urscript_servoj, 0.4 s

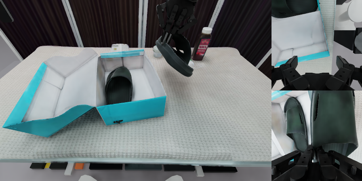R joints 10 1 -3 -130 22 122 -46, 480 -123 222, -14 30 -94, -11 -95 -28, 4. L joints 0 -40 0 -154 -1 112 45, 325 244 308, -4 -2 -100, -100 0 4, 85. Camera 81 -21 381, 71 -1 -70, -1 -100 0
servoj([0.1805, 0.0228, -0.0502, -2.2604, 0.3847, 2.1364, -0.8002]) # right
rq_move(243) # right
servoj([-0.0067, -0.6940, 0.0021, -2.6841, -0.0203, 1.9571, 0.7927]) # left
rq_move(0) # left

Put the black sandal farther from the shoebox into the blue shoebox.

servoj([0.2320, 0.0298, 0.0070, -2.2494, 0.4313, 2.1207, -0.8446]) # right
rq_move(255) # right
